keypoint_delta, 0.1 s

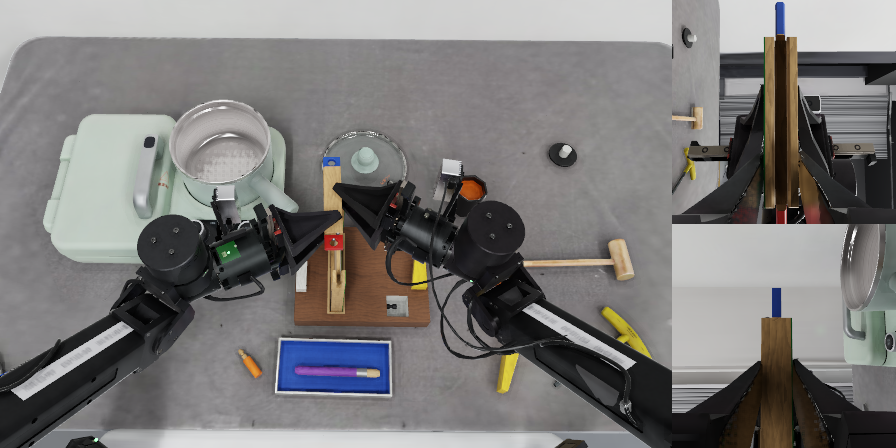R 23 587 326, -87 0 50, 0 100 0, 18. L 7 587 287, 90 0 43, 0 -100 0, 18. Camera 849, 2 90 44, 100 -3 0

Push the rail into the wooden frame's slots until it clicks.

R500500500500516500500481500 L500500500500486500500514500
